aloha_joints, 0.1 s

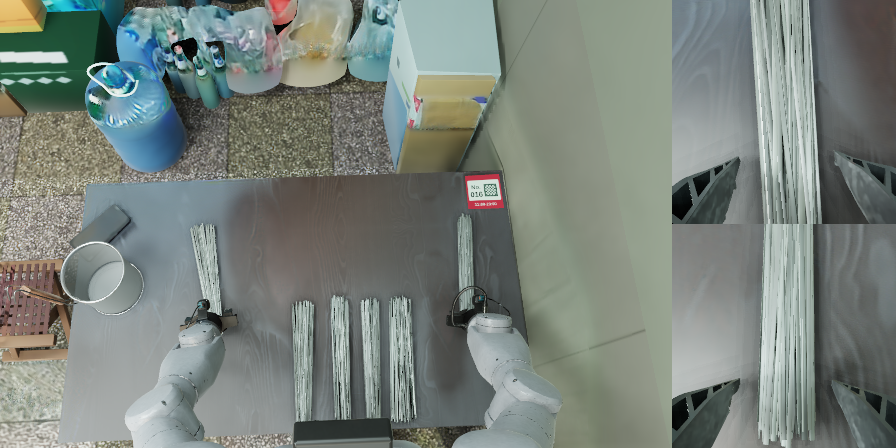R joints -69 -63 27 -26 71 11 1, 359 -352 16, 37 -3 -93, -8 -100 0, 64. L joints 70 -66 -27 -29 -74 2 7, 385 316 16, 49 8 -87, 16 -99 0, 65. Camera 65 9 1571, 34 -1 -94, -4 -100 0
[1.218, -1.156, -0.471, -0.503, -1.286, 0.041, 0.123, 0.79, -1.197, -1.093, 0.464, -0.458, 1.234, 0.193, 0.024, 0.77]

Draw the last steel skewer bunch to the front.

[1.217, -1.156, -0.471, -0.503, -1.285, 0.041, 0.122, 0.31, -1.197, -1.093, 0.464, -0.458, 1.234, 0.193, 0.024, 0.28]
